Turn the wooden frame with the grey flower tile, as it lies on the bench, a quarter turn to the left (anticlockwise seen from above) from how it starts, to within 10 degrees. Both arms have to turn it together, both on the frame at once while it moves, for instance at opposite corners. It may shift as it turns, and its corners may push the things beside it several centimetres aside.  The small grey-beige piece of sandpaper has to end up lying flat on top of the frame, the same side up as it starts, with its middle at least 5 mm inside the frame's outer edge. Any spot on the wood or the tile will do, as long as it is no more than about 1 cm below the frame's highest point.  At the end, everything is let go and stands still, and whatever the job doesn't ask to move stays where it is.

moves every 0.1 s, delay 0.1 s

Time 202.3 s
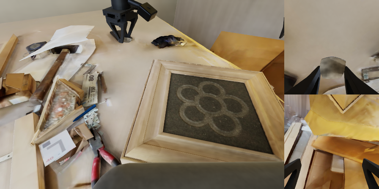C546 R603544336500600500443500582090e596490250 L488556364499600498450498414035e452492282

L520498477
L521498477
L521498476
L521498476
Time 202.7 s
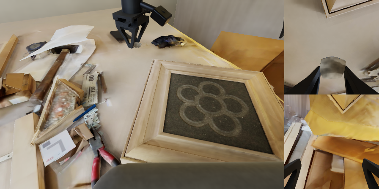C546 R603544336500600500443500582090e596490250 L495556355499600498450498414035e452488277

L522498476
L522498476
L520499476
L521499476
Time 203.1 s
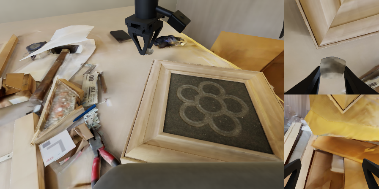C546 R603544336500600500443500582090e596490250 L505555344499600499449499414035e453485272

L521500475
L521500477
L522500476
L523500475
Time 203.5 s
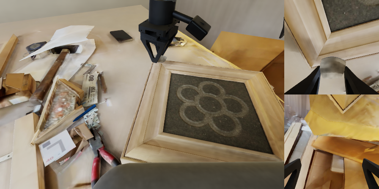C546 R603544336500600500443500582090e596490250 L512556334500600499451499413035e456481268

L523500475
L524499476
L525499475
L524500475
